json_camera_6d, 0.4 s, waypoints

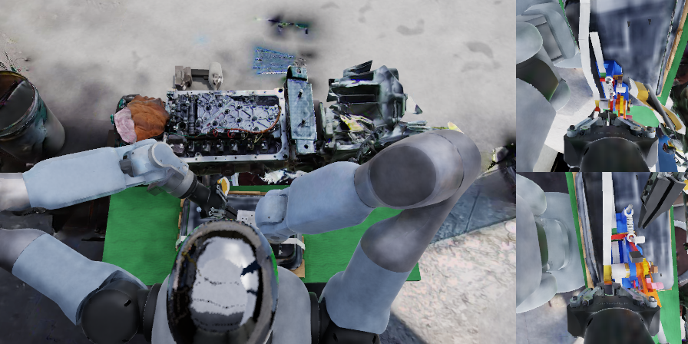R 47 203 1082, 3 39 92, 13 -92 38, 15. L -52 128 1052, 67 52 54, 20 -82 54, 5. Camera 1726, 1 -38 -92
{"right": {"position": [0.047, 0.203, 1.082], "rotation": [-0.991, -0.107, 0.076, 0.128, -0.916, 0.380], "gripper": 0.015}, "left": {"position": [-0.052, 0.128, 1.052], "rotation": [-0.718, 0.259, 0.646, 0.196, -0.816, 0.544], "gripper": 0.005}}

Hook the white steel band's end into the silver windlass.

{"right": {"position": [0.047, 0.199, 1.083], "rotation": [-0.994, -0.089, 0.070, 0.109, -0.915, 0.388], "gripper": 0.000}, "left": {"position": [-0.053, 0.128, 1.052], "rotation": [-0.718, 0.259, 0.646, 0.196, -0.815, 0.545], "gripper": 0.005}}
